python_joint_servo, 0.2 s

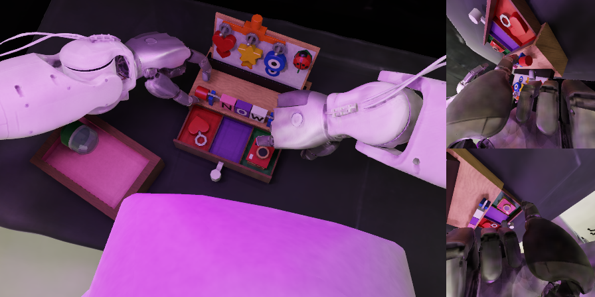R joints 119 -26 -52 98 -113 -15 20, 397 -50 129, 16 -4 -99, -18 -98 1, 54, tips -55 -64 201, -51 -128 200, -26 -77 97, -6 -78 92, 12 -86 82. L joints 84 -52 -21 85 -79 -8 8, 481 139 96, -9 -50 -86, 98 -18 0, 38, tips -49 73 196, -48 124 197, -27 81 95, -5 83 90, 13 89 80. Camera 174 24 794, 27 6 -96, 21 -98 0
right.servo_j([2.074, -0.459, -0.909, 1.711, -1.974, -0.270, 0.355])
right.gripper.move(0.054)
right.move_thumb(-0.055, -0.064, 0.201)
right.move_index(-0.051, -0.128, 0.200)
right.move_middle(-0.026, -0.077, 0.097)
right.move_ring(-0.006, -0.078, 0.092)
right.move_little(0.012, -0.086, 0.082)
left.servo_j([1.465, -0.912, -0.371, 1.481, -1.373, -0.141, 0.139])
left.gripper.move(0.038)
left.move_thumb(-0.049, 0.073, 0.196)
left.move_index(-0.048, 0.124, 0.197)
left.move_middle(-0.027, 0.081, 0.095)
left.move_ring(-0.005, 0.083, 0.090)
left.move_little(0.013, 0.089, 0.080)

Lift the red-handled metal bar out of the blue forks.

right.gripper.move(0.056)
left.servo_j([1.460, -0.906, -0.373, 1.479, -1.375, -0.147, 0.135])
left.move_middle(-0.027, 0.081, 0.094)
